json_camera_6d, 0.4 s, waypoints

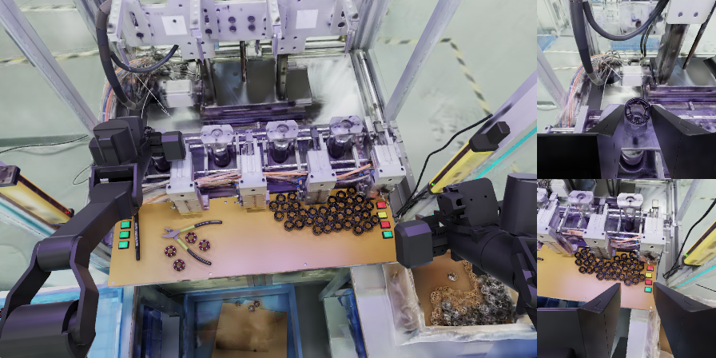R 261 63 556, -15 -21 97, 97 -19 11, 29. L -278 -102 782, -9 -57 82, 100 -8 5, 21. Camera 832, 1 -45 -89
{"right": {"position": [0.261, 0.063, 0.556], "rotation": [-0.163, -0.959, -0.233, 0.975, -0.193, 0.112], "gripper": 0.029}, "left": {"position": [-0.278, -0.102, 0.782], "rotation": [-0.038, -0.819, -0.573, 0.995, -0.082, 0.051], "gripper": 0.021}}

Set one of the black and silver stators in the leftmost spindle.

{"right": {"position": [0.261, 0.063, 0.556], "rotation": [-0.162, -0.959, -0.233, 0.975, -0.192, 0.111], "gripper": 0.031}, "left": {"position": [-0.279, -0.097, 0.793], "rotation": [-0.037, -0.821, -0.569, 0.995, -0.081, 0.053], "gripper": 0.015}}
